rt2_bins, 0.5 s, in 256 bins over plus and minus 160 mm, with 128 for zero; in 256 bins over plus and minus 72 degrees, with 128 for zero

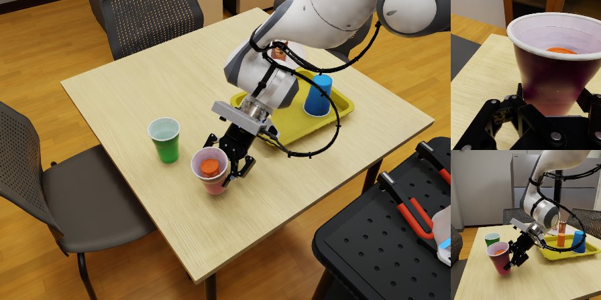R 486 346 62, -19 83 -52, 97 25 3, 69. Camera 2 669 836, 53 -40 -75, -61 -79 -1

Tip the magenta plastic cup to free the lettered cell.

0 139 82 103 89 118 130 55
